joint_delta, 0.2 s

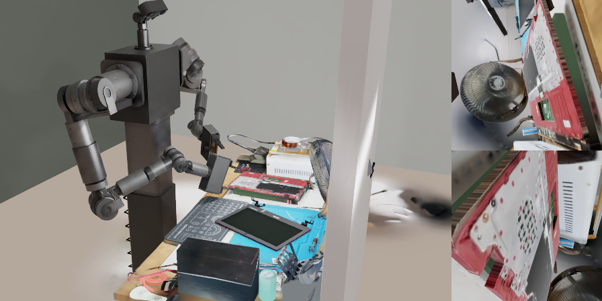R joints 104 -91 -137 -99 -153 -47 72, 334 93 68, 41 80 -44, 20 40 90, 80. L joints -44 -35 139 -124 129 36 -40, 222 242 101, 73 -65 -20, -15 13 -98, 80. Camera 946 -1675 874, -32 88 -34, 94 34 0

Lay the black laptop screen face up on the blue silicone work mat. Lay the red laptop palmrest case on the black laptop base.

R488516502480501499501500 L491505507501497504502500
